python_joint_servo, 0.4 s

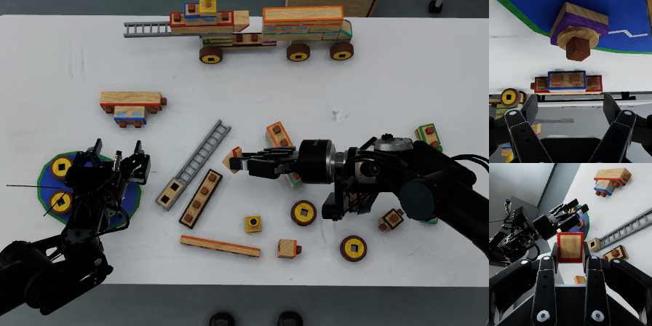R joints 63 -23 1 63 117 -24 -34, 395 28 164, 10 94 -34, 46 -35 -82, 31. L joints -41 39 -5 -88 95 16 37, 463 272 56, 84 -4 -53, 6 100 1, 77. Camera 166 21 1005, 26 0 -97, -1 -100 0
right.servo_j([1.099, -0.395, 0.016, 1.105, 2.048, -0.411, -0.590])
right.gripper.move(0.031)
left.servo_j([-0.713, 0.689, -0.084, -1.528, 1.655, 0.284, 0.641])
left.gripper.move(0.077)

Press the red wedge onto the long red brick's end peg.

right.gripper.move(0.000)
left.servo_j([-0.698, 0.578, -0.151, -1.378, 1.672, 0.261, 0.610])
left.gripper.move(0.078)
